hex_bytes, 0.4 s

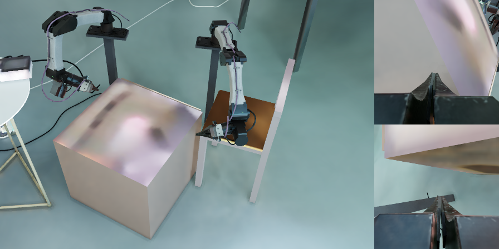R -411 1375 1516, 85 52 7, -32 63 -70, 0. L 100 1333 1188, -96 22 -15, -27 -72 64, 0. Camera 1802, 3 73 68, 100 -4 0

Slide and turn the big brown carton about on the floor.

84C7B58CB85B89A884FFF7F26AF8E584C7B672CFFF
